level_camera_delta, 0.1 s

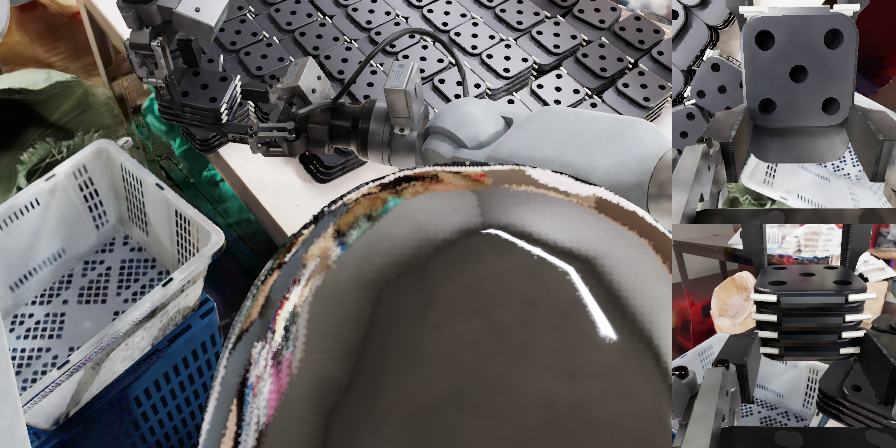R -136 708 670, -95 11 28, 28 0 96, 56. L -173 688 681, 17 98 -4, -28 1 -96, 56. Camera 827, 0 81 58, 100 0 0

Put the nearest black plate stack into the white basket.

R450499492500500500459 L450500493500500500459
